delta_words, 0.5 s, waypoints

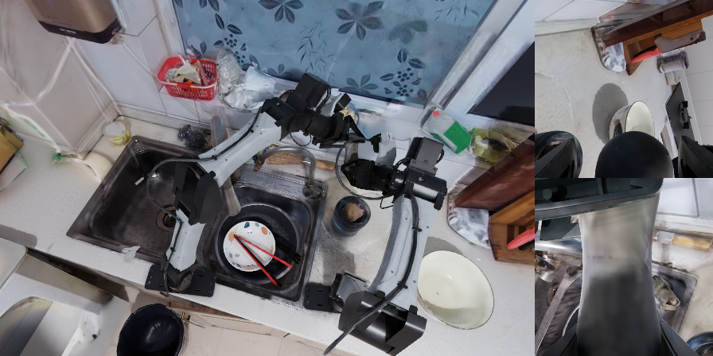R 232 613 404, -44 62 65, 88 44 17, 40. L 237 586 474, 90 43 -9, 36 -84 -41, 60. Camera 1065, 2 85 52, 100 -3 0

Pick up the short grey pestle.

R down 1 near 1 tipaway 0 close 40 L right 3 away 1 tipright 1 close 60
